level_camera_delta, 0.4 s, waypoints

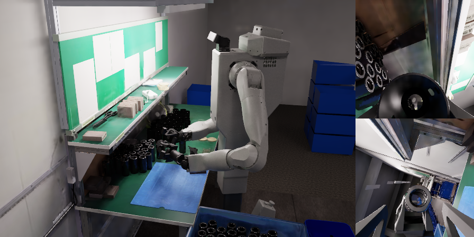R -80 816 1859, -61 -21 -77, -33 94 0, 63. L -99 810 1729, -75 -18 64, 33 -94 11, 46. Camera 1029, 0 34 94, 100 0 0

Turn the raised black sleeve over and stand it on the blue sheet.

R483521514552503501501 L492532443449500494494
